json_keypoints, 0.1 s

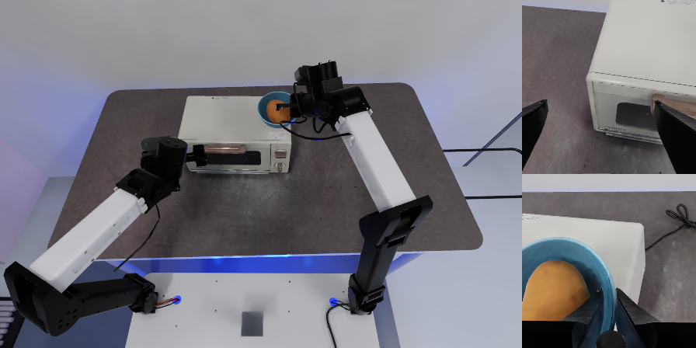R 469 -126 309, 67 32 -67, 23 -95 -22, 10. L 368 208 241, 85 13 -51, 14 -99 -1, 86. Camera -108 -38 865, 54 1 -84, 0 -100 -2
{"right": {"points": [387.9, -164.1, 389.5, 465.1, -111.3, 312.9, 472.1, -139.8, 306.1]}, "left": {"points": [266.5, 193.0, 302.6, 375.8, 155.6, 240.4, 360.7, 260.7, 241.3]}}

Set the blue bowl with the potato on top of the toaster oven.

{"right": {"points": [410.5, -146.1, 381.8, 486.0, -97.0, 301.9, 491.0, -115.9, 297.4]}, "left": {"points": [266.6, 192.9, 302.5, 375.9, 154.9, 240.2, 360.6, 261.2, 241.1]}}
